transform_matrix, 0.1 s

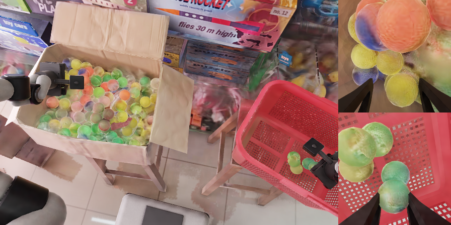R 387 -475 732, 24 4 -97, 78 -60 17, 32. L 471 424 826, 61 5 -79, -78 -11 -61, 57. Camera 115 -45 1558, 39 11 -91, 24 -97 -1
right matrix: 0.577 0.781 0.240 0.387 0.797 -0.602 0.044 -0.475 0.179 0.166 -0.970 0.732; gripper: 0.032
left matrix: 0.116 -0.784 0.610 0.471 -0.993 -0.107 0.051 0.424 0.026 -0.612 -0.791 0.826; gripper: 0.057

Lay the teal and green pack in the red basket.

right matrix: 0.576 0.781 0.242 0.386 0.797 -0.602 0.044 -0.475 0.180 0.167 -0.969 0.731; gripper: 0.063
left matrix: 0.127 -0.795 0.593 0.468 -0.992 -0.117 0.056 0.426 0.025 -0.595 -0.803 0.818; gripper: 0.015
